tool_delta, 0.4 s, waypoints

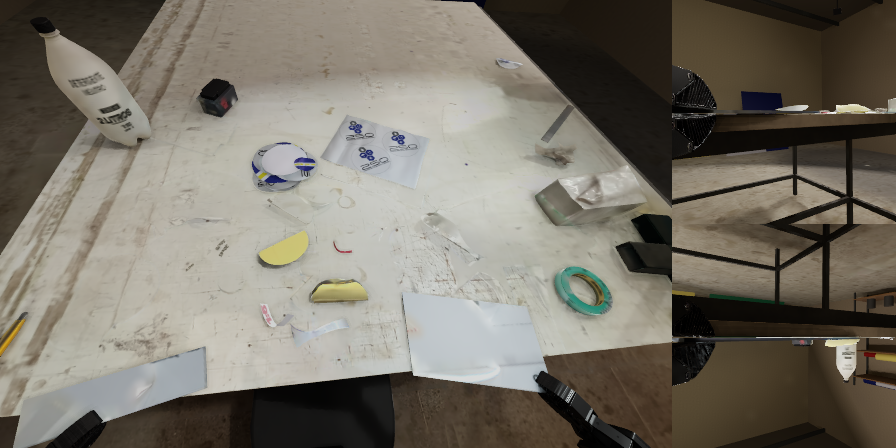R 427 517 -34, -65 0 76, -1 -100 -1, 3. L -366 517 -88, 55 0 83, 0 100 1, 3. Camera 520, 5 86 50, 100 -6 0

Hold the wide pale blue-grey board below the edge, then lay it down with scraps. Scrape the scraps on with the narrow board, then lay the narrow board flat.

R511531499500501500497 L501456516486500483497
